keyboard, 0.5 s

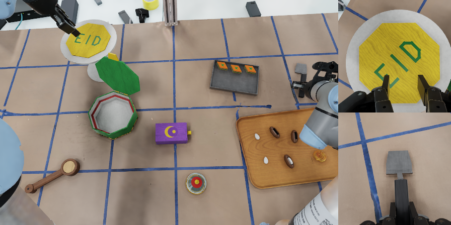R 493 776 455, 16 77 62, 97 0 -24, 19. L -357 546 566, 22 97 13, 52 0 -85, 40. Camera 796, -5 91 41, 100 5 0

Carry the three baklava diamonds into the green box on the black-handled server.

R> a46 r59 s4 k3 x14 L> x1
